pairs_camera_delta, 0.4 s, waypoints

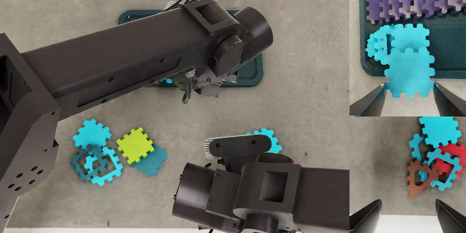R 103 125 644, 9 12 99, 99 -10 -8, 61. L -6 -66 722, -28 2 96, 95 14 27, 52. Camera 701, 0 -37 -93

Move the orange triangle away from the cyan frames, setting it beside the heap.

R: position x=+3 y=-3 z=-1 rotation rx=+0.7 ry=+0.6 rz=+0.1 grip=-1 | L: position x=+6 y=-5 z=+4 rotation rx=+0.4 ry=-0.7 rz=-0.3 grip=-11
